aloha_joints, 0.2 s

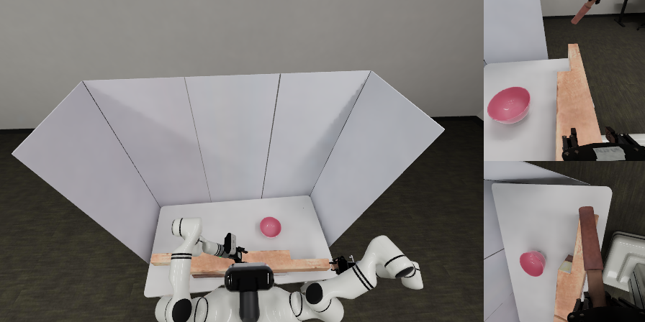R joints 63 16 114 -83 -145 74 -23, 160 -431 351, 28 46 -84, -93 -11 -36, 24. L joints -102 -81 -136 99 92 -43 -183, 252 -8 241, -2 -71 -70, -100 2 0, 51. Camera -77 34 1421, 66 -4 -75, -5 -100 1
[-1.783, -1.413, -2.368, 1.730, 1.613, -0.754, -3.191, 0.80, 1.092, 0.278, 1.987, -1.454, -2.529, 1.293, -0.399, 0.37]

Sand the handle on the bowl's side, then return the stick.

[-1.783, -1.413, -2.368, 1.730, 1.613, -0.754, -3.191, 0.80, 1.121, 0.308, 1.995, -1.453, -2.534, 1.259, -0.369, 0.00]
